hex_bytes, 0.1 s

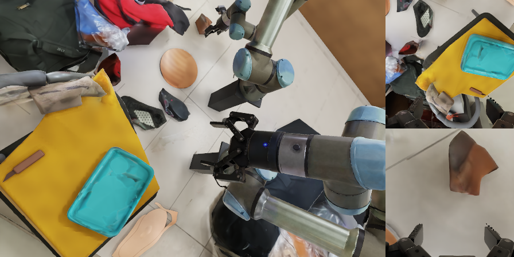R 672 1137 758, 0 100 0, 93 0 38, 87. L 263 471 44, -46 87 15, -29 1 -96, 88. Camera 1247, 43 89 14, 90 -43 0

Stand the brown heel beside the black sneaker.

83981B82C7FE803833000800800800800800800000
